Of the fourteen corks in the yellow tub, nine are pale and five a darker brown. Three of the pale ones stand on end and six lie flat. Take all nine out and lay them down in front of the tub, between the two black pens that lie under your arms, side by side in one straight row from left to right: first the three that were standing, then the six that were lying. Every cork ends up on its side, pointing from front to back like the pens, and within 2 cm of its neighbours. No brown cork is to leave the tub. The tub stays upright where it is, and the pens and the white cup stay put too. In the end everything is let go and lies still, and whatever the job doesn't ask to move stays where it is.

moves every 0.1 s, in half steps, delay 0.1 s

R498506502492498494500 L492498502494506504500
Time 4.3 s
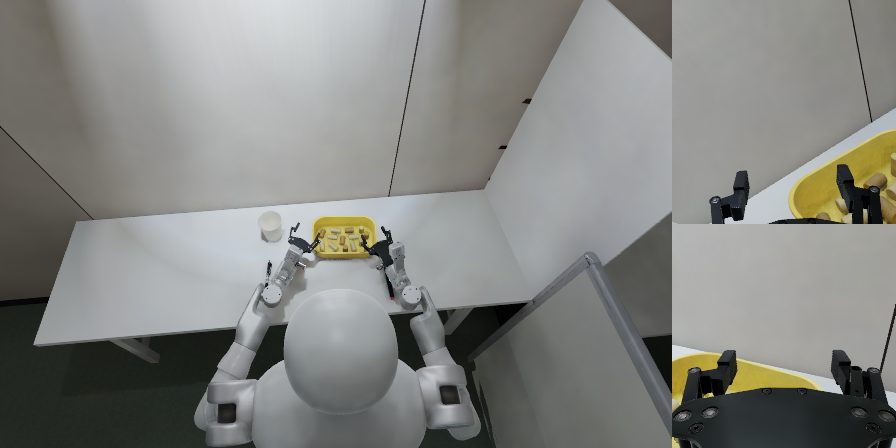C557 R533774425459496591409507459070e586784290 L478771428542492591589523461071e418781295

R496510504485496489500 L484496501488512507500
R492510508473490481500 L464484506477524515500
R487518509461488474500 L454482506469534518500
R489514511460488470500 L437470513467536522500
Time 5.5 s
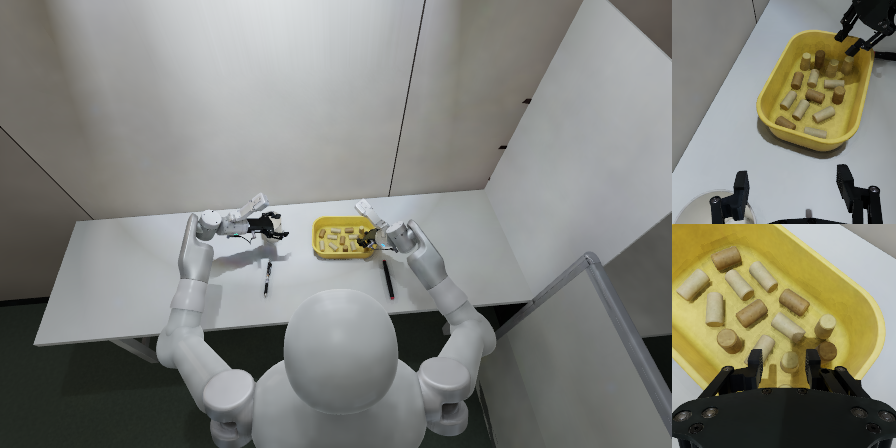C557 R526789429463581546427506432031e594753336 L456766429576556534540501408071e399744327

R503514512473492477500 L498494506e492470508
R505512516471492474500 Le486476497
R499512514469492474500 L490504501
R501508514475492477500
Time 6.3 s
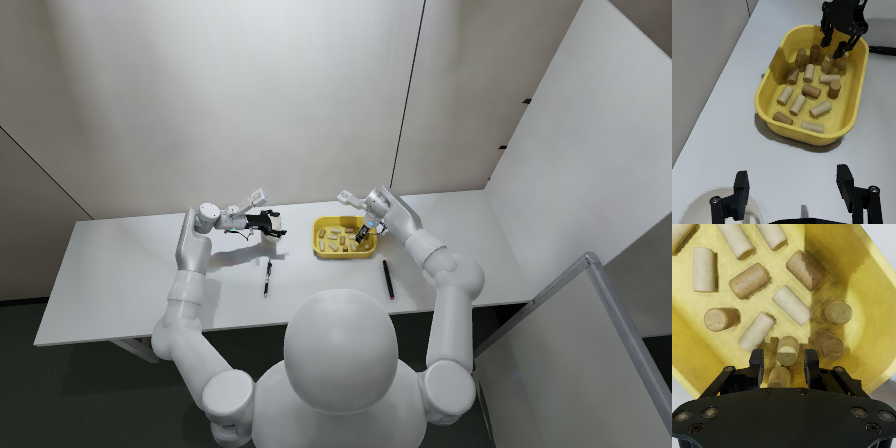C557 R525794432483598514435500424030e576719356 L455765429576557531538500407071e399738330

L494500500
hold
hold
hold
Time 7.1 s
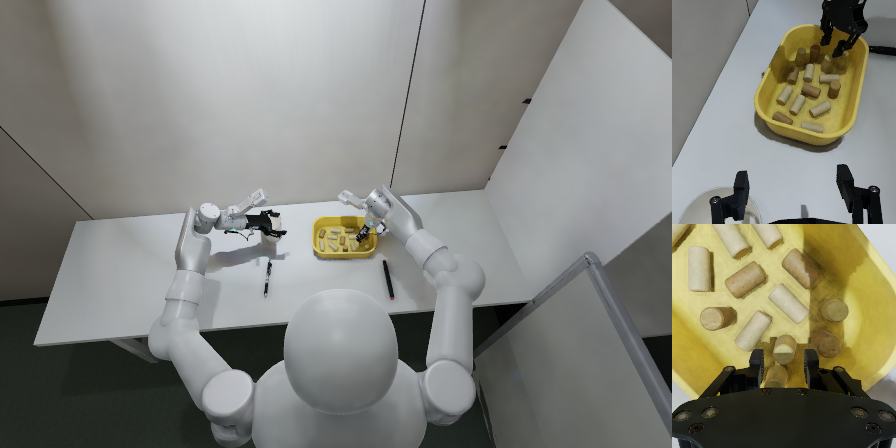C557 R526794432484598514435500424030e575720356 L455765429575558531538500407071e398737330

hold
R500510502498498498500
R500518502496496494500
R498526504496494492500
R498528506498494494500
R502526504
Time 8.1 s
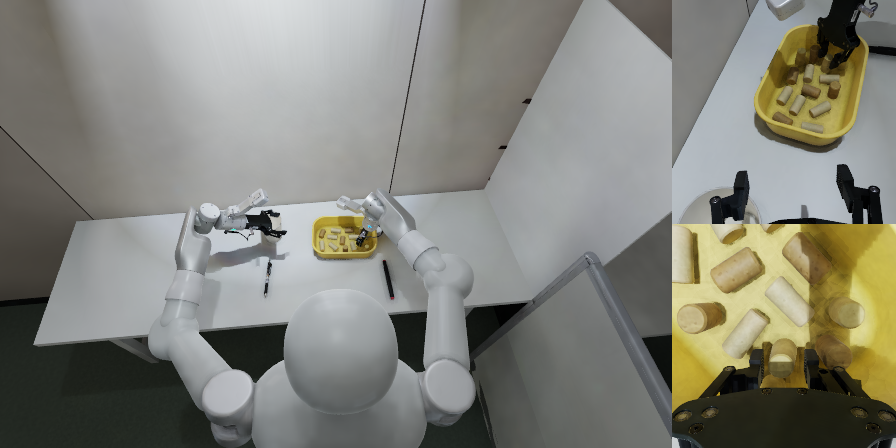C557 R525803432486599510437499422030e570722357 L455765429575558531538500407071e398737330

R506502504
R500500502502500498470
R498498502500500500470
R498498500500500500482
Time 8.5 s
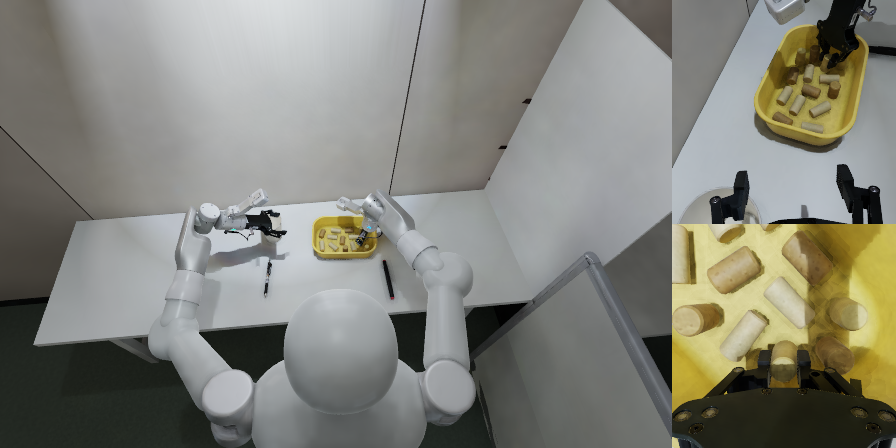C557 R526804432487599511437500422018e569721357 L455765429575558531538500407071e398737330

R500500502502500498483
R498500500500498500483
hold
R504500502
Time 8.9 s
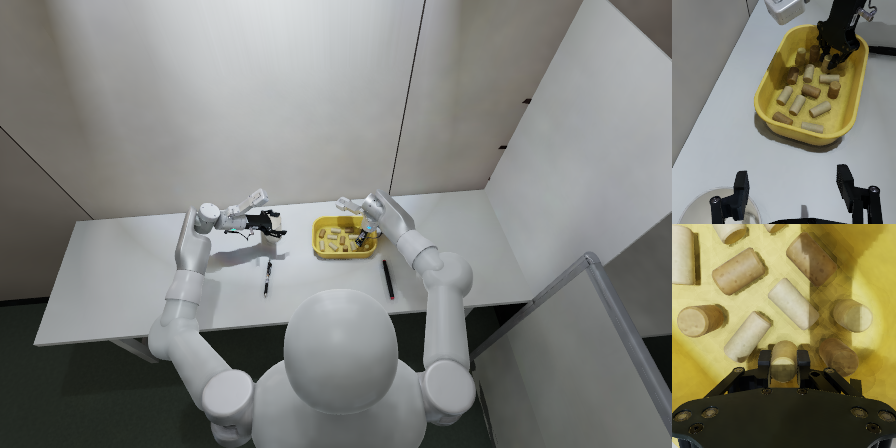C557 R525804432487599510438500422018e569721357 L455765429575558531538500407071e398737330

R498498502
hold
hold
hold
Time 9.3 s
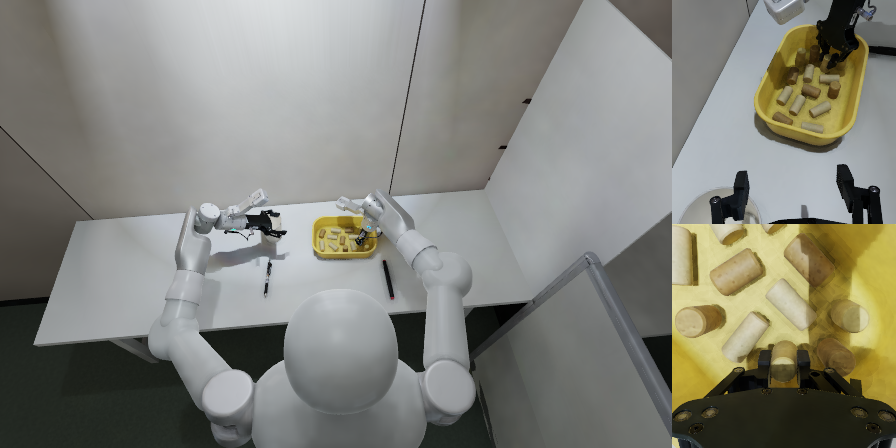C557 R525804432487599510438500422018e569720357 L455765429575558531538500407071e398737330

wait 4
R496476498502502500506
R492452494504504502500
R479440489508508506500
R471444484510510509500
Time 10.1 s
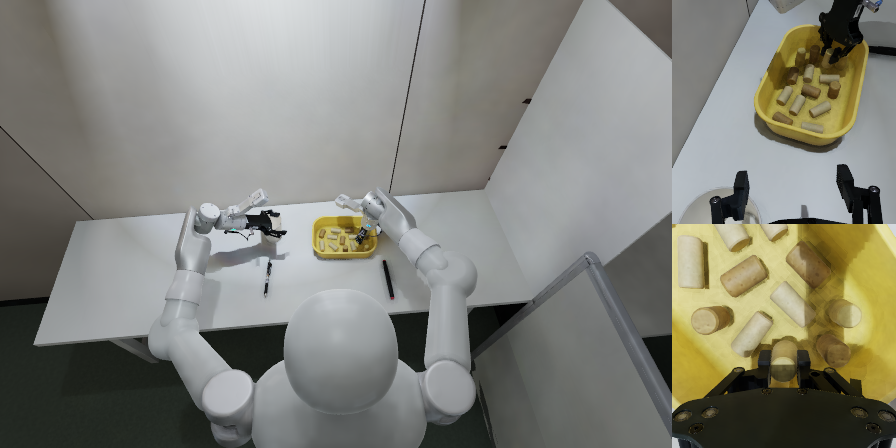C557 R525798432487598513436502424018e572718356 L455765429575558531538500407071e398737330

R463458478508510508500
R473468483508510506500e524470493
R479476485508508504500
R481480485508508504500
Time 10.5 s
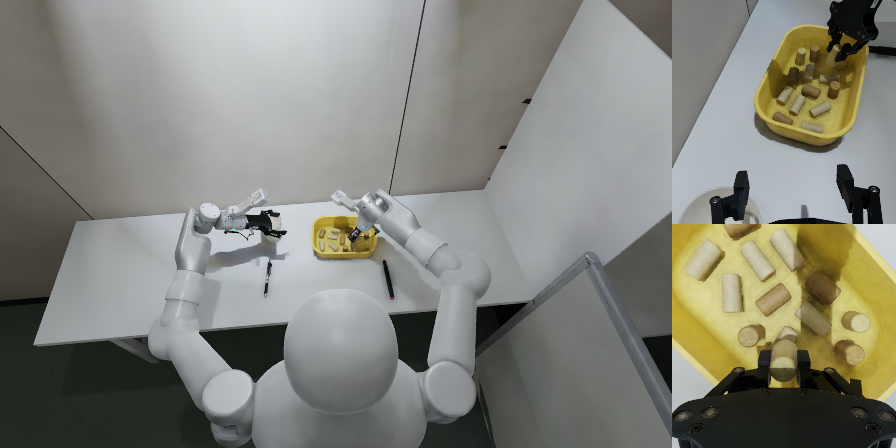C557 R518789429483596520430503429018e578715355 L455765429575558531538500407071e398737330

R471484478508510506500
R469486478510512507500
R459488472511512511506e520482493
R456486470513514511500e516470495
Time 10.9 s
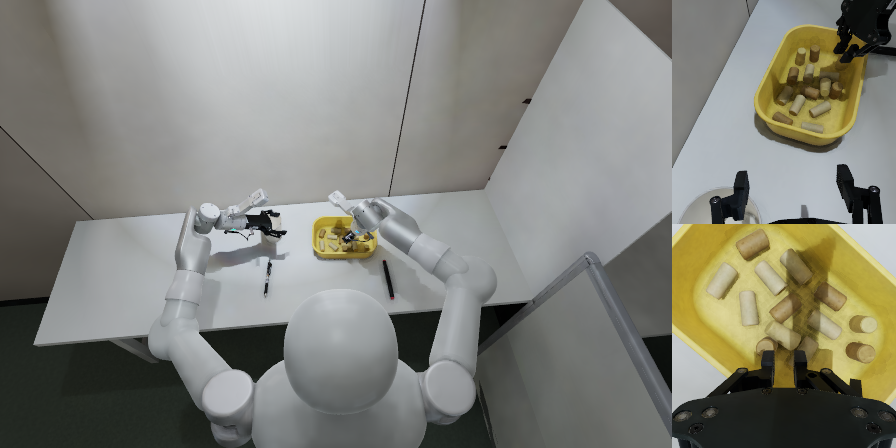C557 R512786425480594529424504436013e582717354 L455765429575558531538500407071e398737330

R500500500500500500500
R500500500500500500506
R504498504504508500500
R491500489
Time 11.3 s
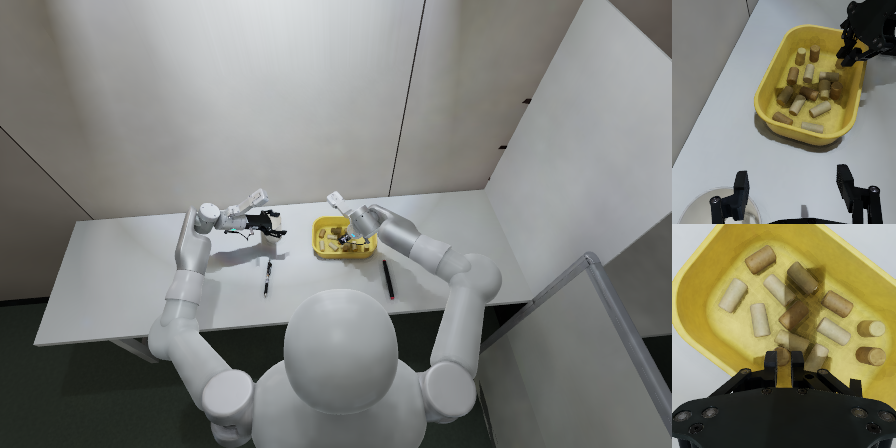C557 R509785424480592533421505439009e584714353 L455765429575558531538500407071e398737330

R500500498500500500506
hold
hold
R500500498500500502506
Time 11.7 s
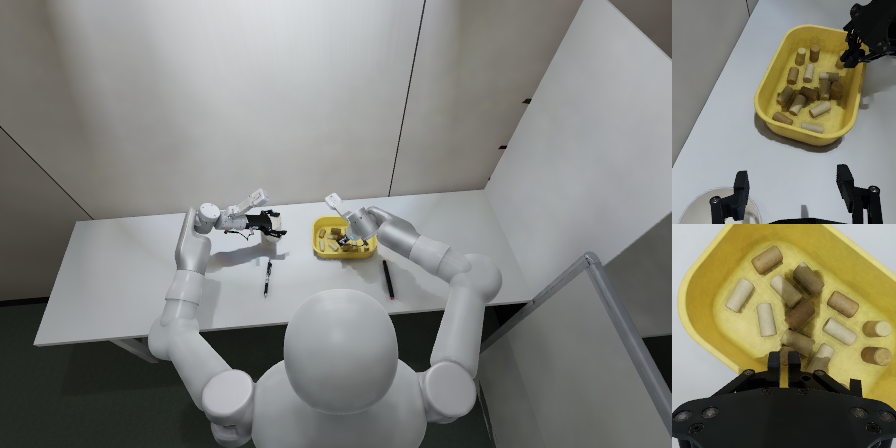C557 R508785423480592534421505439005e584714353 L455765429575558531538500407071e398737330

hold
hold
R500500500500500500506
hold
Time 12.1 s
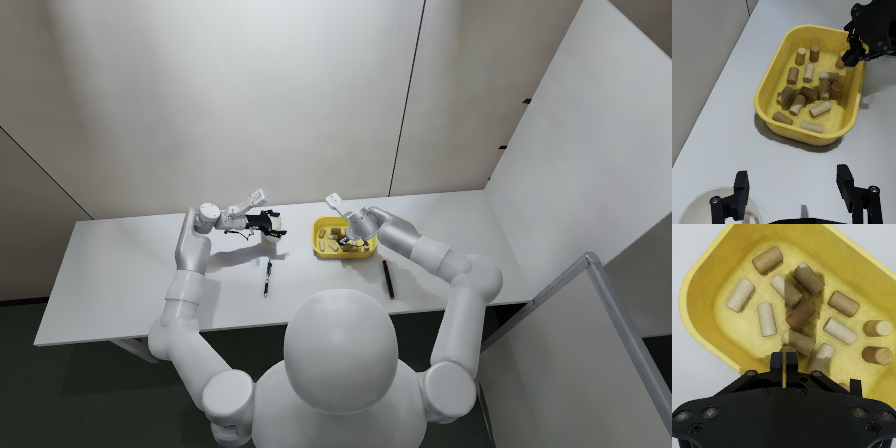C557 R508784423479592534421504439001e584714353 L455765429575558531538500407071e398737330

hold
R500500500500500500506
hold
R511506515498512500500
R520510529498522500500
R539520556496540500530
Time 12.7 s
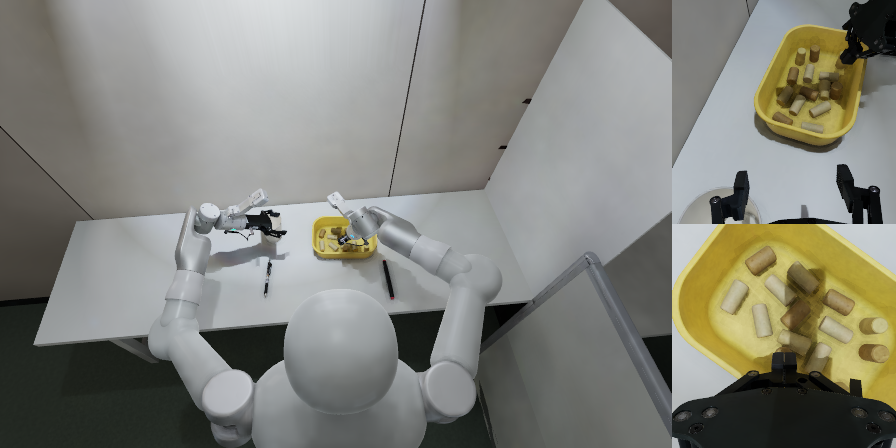C557 R510785425481592534418504443000e583714353 L455765429575558531538500407071e398737330

R554528573494554502530
R564532584494562502522
R564532584494562502505
R547526563494546500500
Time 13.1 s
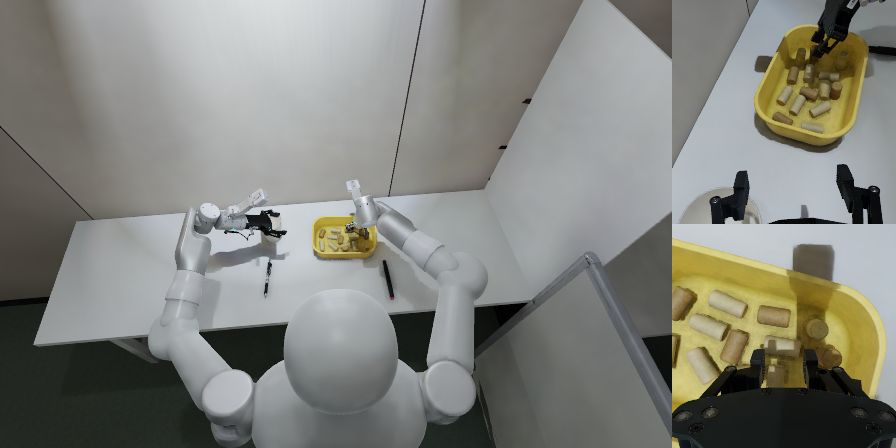C557 R521790440493593536402501479028e575717356 L455765429575558531538500407071e398737330

R534518542496532500500
R515508519498516500500e472526500
R504502506e492522500
R492502498
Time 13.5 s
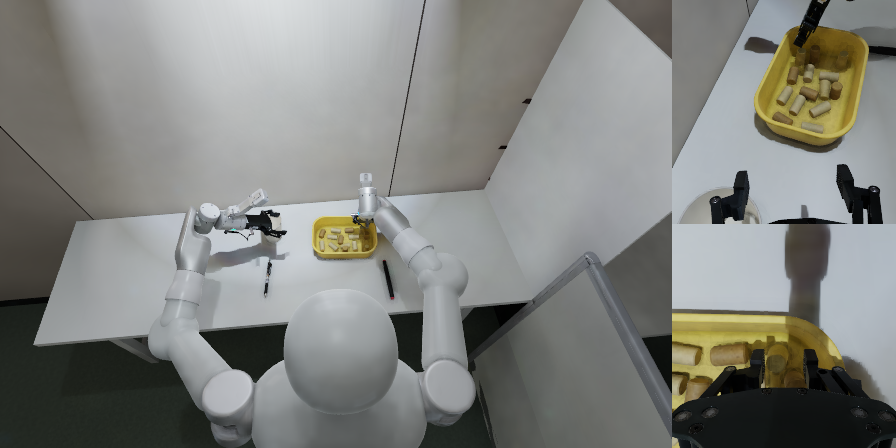C557 R527793448501594534400501498029e566721357 L455765429575558531538500407071e398737330

hold
hold
hold
R500510502
R498520502502498500500
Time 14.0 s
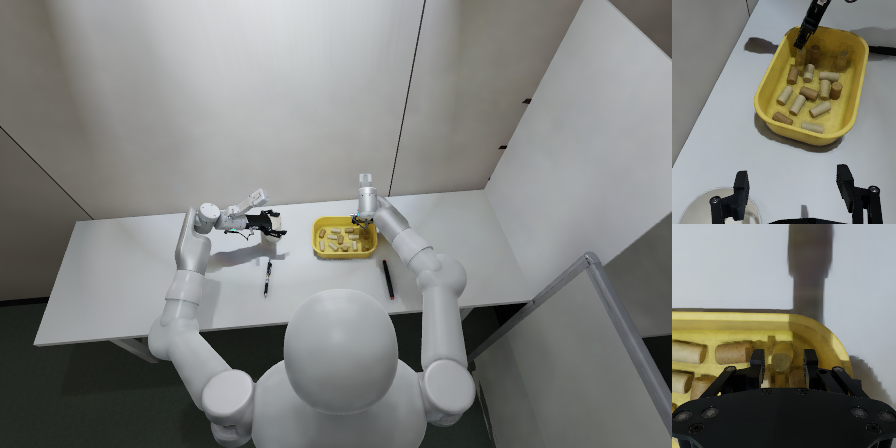C557 R526793448500594534400501498029e566723357 L455765429575558531538500407071e398737330

R498530500
R500534498
R502532500e494528496
R498528500e494528496
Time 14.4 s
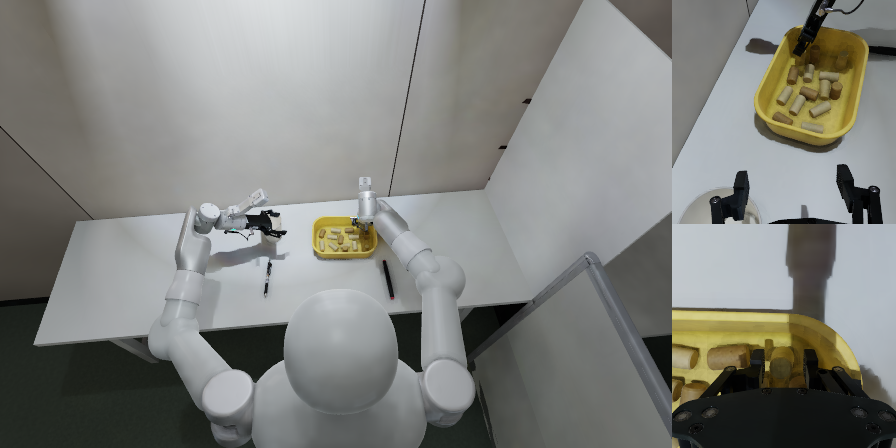C557 R527798448500594535400501497029e565725357 L455765429575558531538500407071e398737330

R494522496
R496514498
R498510500
R498506500
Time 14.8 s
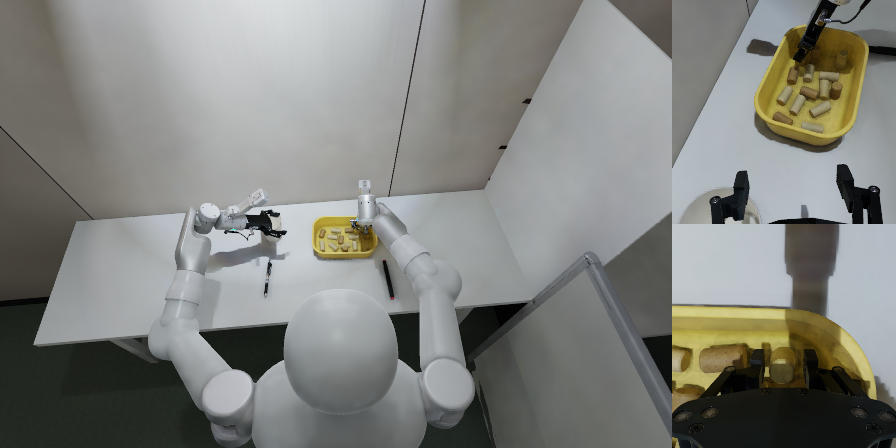C557 R526802448500594535400501497029e564728356 L455765429575558531538500407071e398737330

R500504500500498500471
R500502500500498500471
R500502500500500500482
R502500500500500500483
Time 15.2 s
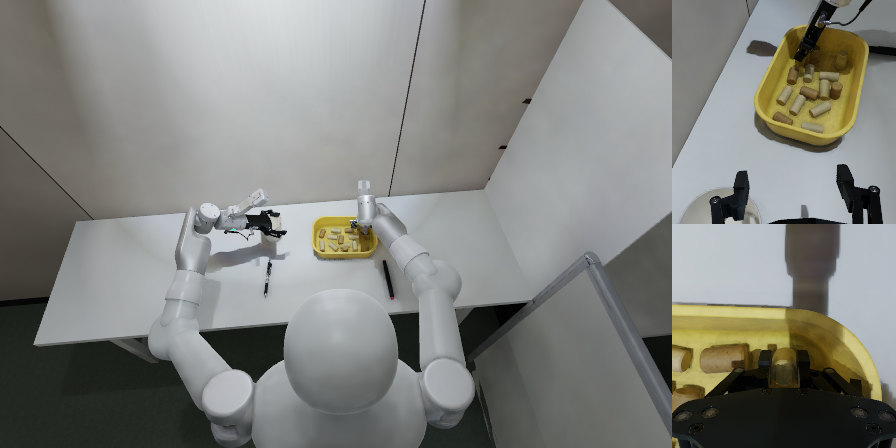C557 R526803448499594535400500496017e564728356 L455765429575558531538500407071e398737330

R502500500500500500483
hold
R494476494502500500506
R489454489
R459432474512500505500
R438426457518500507500
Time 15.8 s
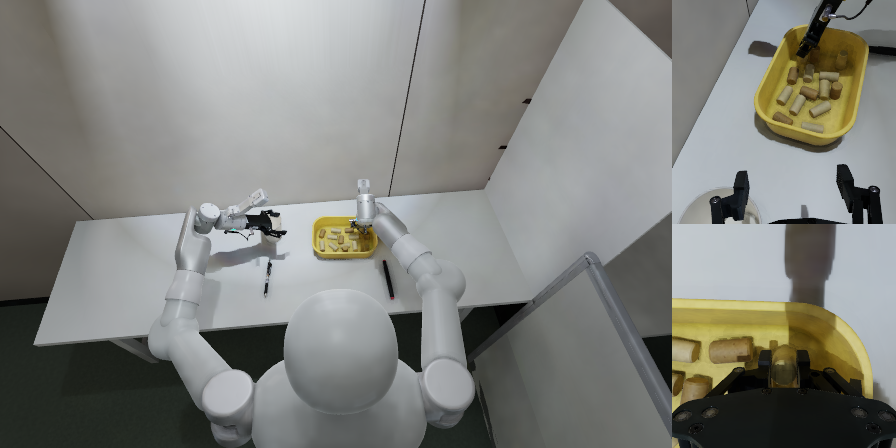C557 R525797446500593536400501498018e568728356 L455765429575558531538500407071e398737330

R414436431522496509500e553524487
R402444421526496509500e535532486
R391462408527496511500
R393468410530498510500
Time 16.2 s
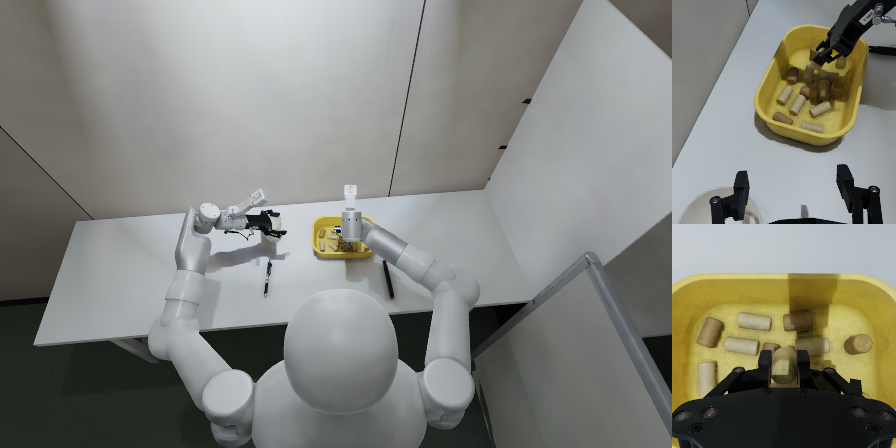C557 R508785433495585552400496498018e576731354 L455765429575558531538500407071e398737330

R391488406528496510500
R387502404528496510500
R391530404526496509500e446516505
R393550408524496507500e429490512
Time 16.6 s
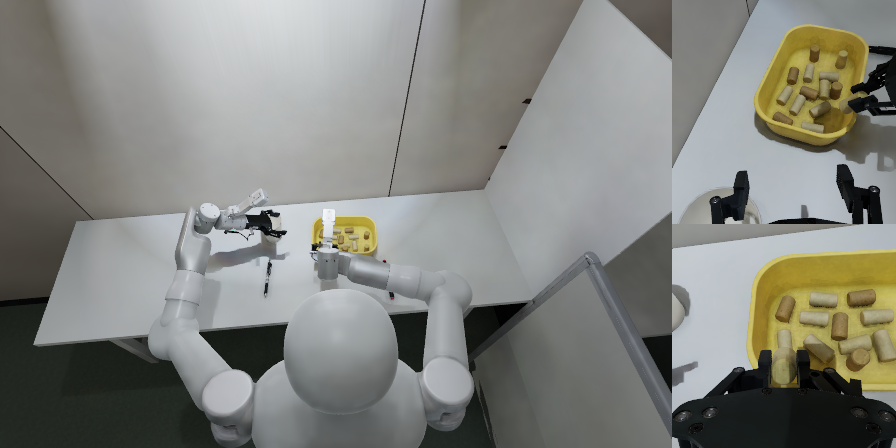C557 R487783415490572569401489497018e571737353 L455765429575558531538500407071e398737330

R420570430520496503500
R437582447518496503500
R470584468508500502500
R483568479
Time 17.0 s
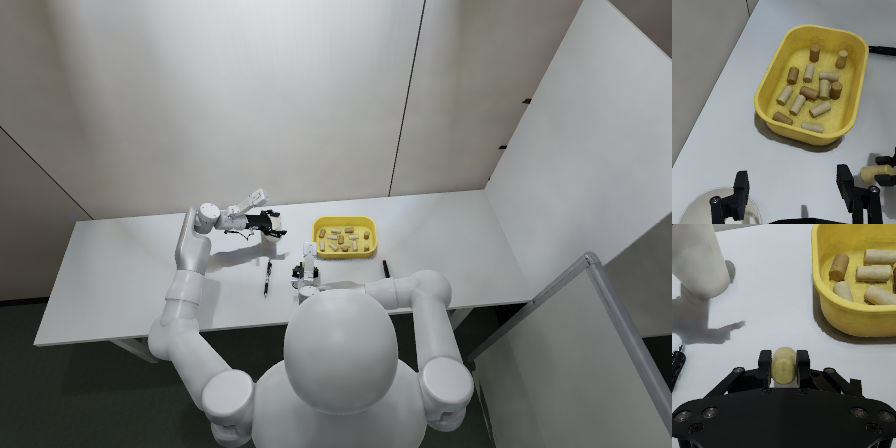C557 R472796402486561578401486494018e559740353 L455765429575558531538500407071e398737330

R497538490e486506497
R497520480e490498501
R497512478
R496518472
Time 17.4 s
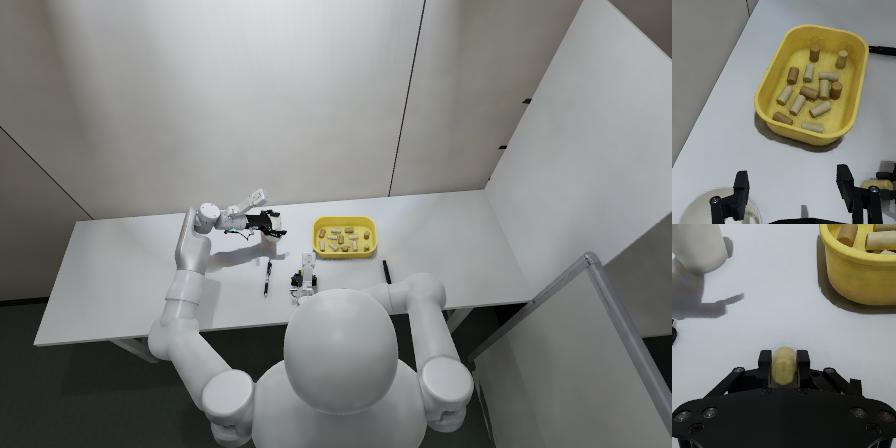C557 R471803400486560579401486494018e556743352 L455765429575558531538500407071e398737330

R495524474
R495528474
R497526478496498498514
R501522482496498498507e492494502
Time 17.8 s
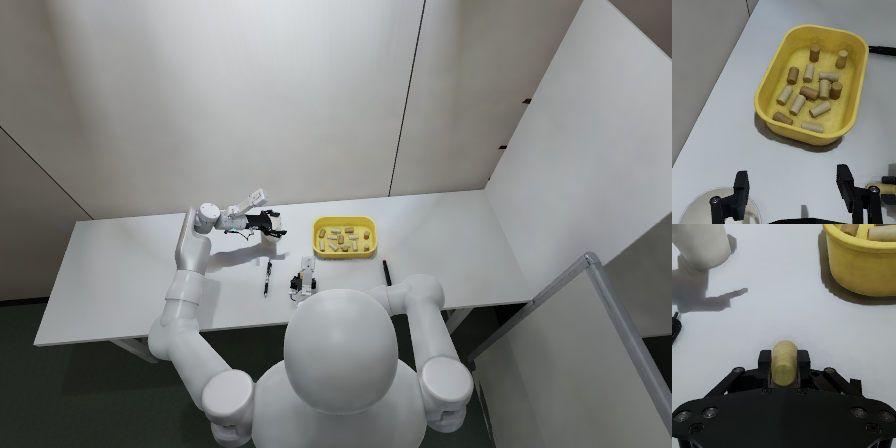C557 R470805397486559579401485494020e555744352 L455765429575558531538500407071e398737330

R500510494e494490504
hold
hold
hold
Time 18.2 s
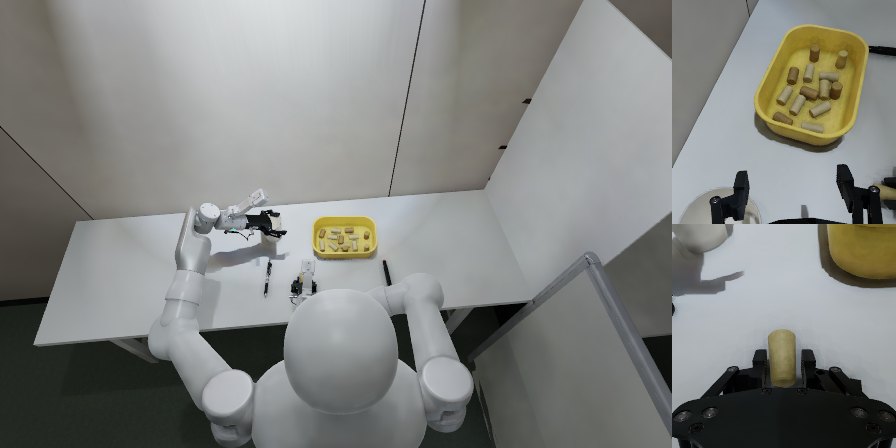C557 R471807396486560579401486493025e556743352 L455765429575558531538500407071e398737330

R506478504498496498500
R516456509498492496500
R546436531495480490500
R572432542487468481500
R591436557485466477500
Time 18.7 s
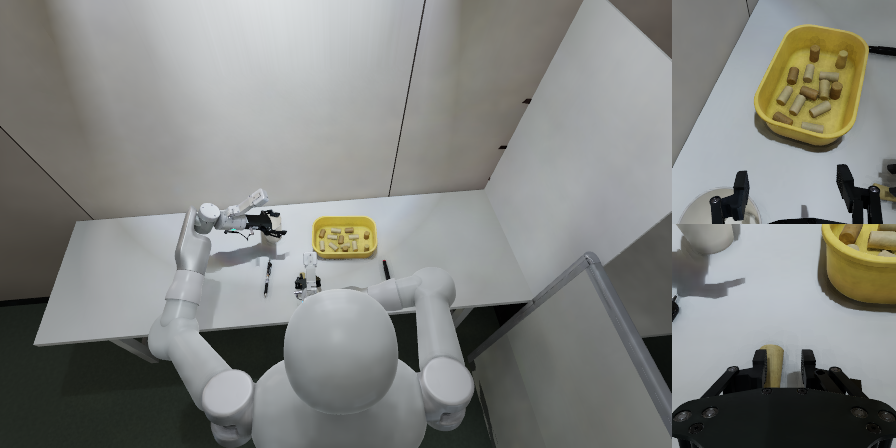C557 R476800398481566573402493482025e564735354 L455765429575558531538500407071e398737330

R589446553483464477500e602404494
R587462551481466477500e583418484
R585466553481468477500
R582476548477470477500
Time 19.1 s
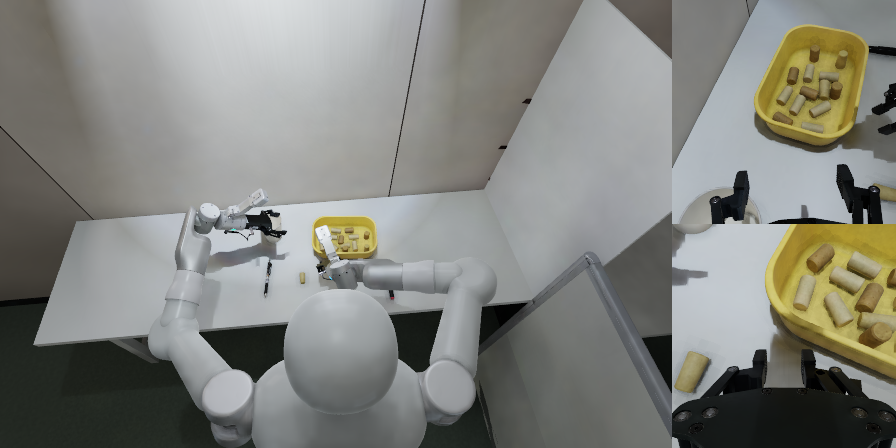C557 R493792407476579556411504455025e584719353 L455765429575558531538500407071e398737330

R583478551477470477500
R578484546477472477500
R574488546477476477500
R556492537481480481500
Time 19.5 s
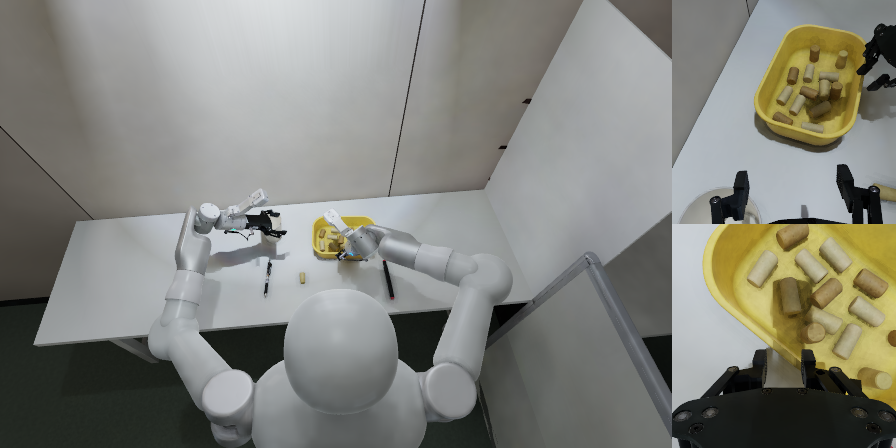C557 R509790415480592535425508435025e588710352 L455765429575558531538500407071e398737330

R545492528483484485500
R535496522485486489500
R531496522488488491500e464460506
R529498518488488491500e456452506
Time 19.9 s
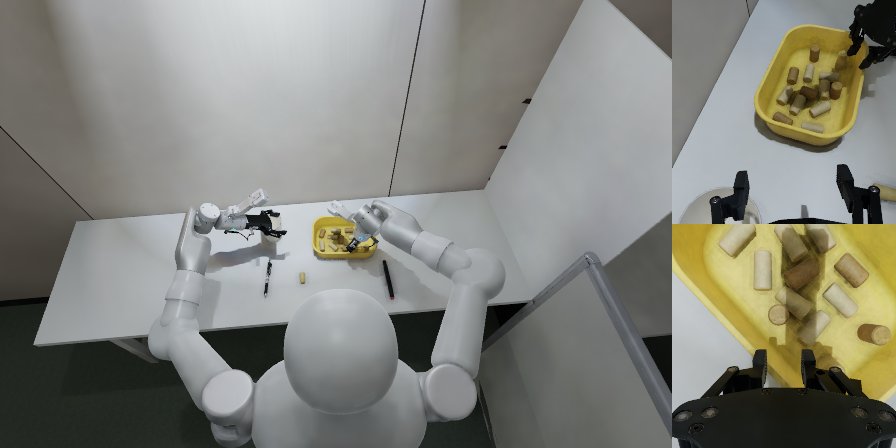C557 R517789419485597520435505424025e582706353 L455765429575558531538500407071e398737330

R533494524491488487500
R533498522491488489500
R529500520489488489500
R533504520487488489500e438492507
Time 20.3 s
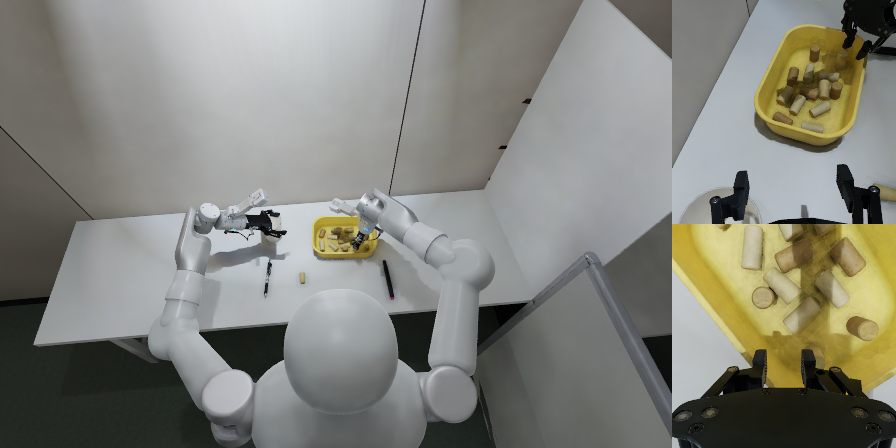C557 R523789422490599509443502418025e573701354 L455765429575558531538500407071e398737330

R531506522487486489500
R537514522489488487500
R531524520489490489500
R517518511494494494500e478540507
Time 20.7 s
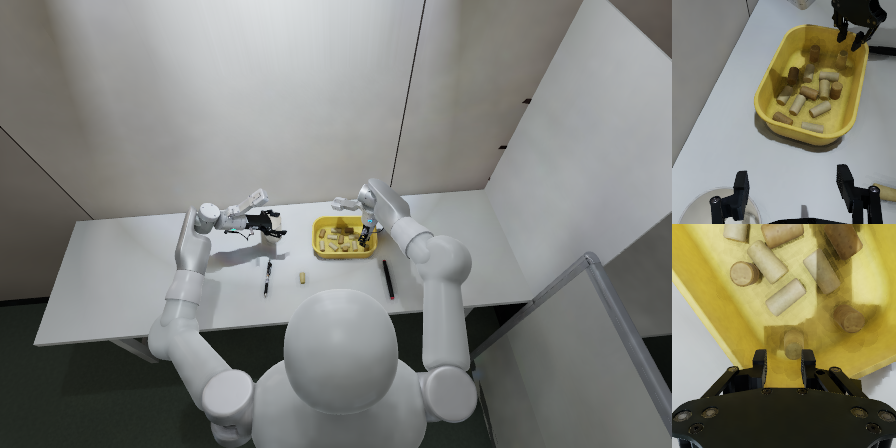C557 R528791425496600498451496413025e561702356 L455765429575558531538500407071e398737330

R508508506e502518502
R494500500
hold
hold
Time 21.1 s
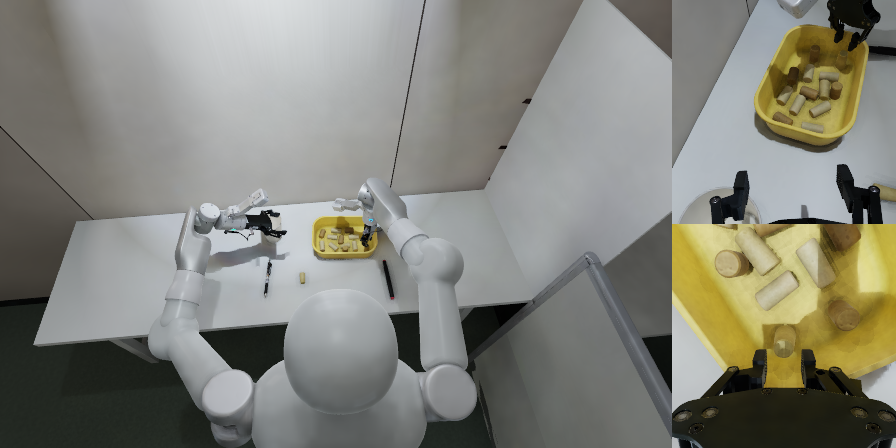C557 R530793426498600497452496412025e559707357 L455765429575558531538500407071e398737330

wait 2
R500508500500502500500
R500518500
R502530500500504500500
R500534500
R500532498e508530502
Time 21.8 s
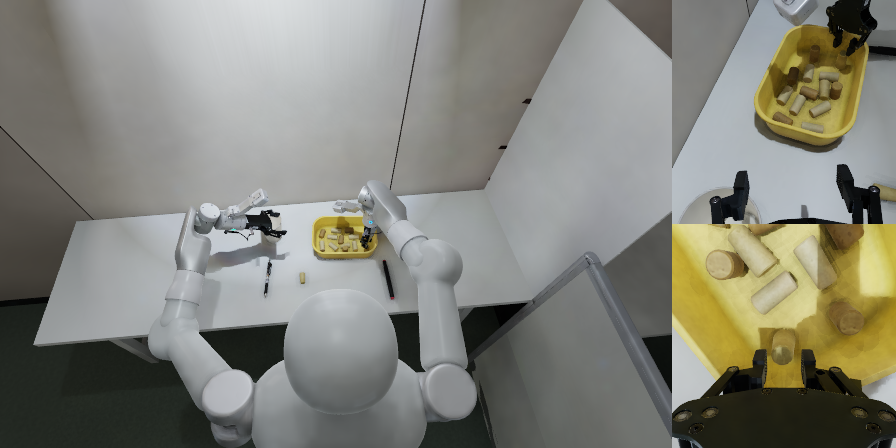C557 R530797426498600497451497413025e559709357 L455765429575558531538500407071e398737330

R498526500e506528502
R496520498
R500514500
R500508500
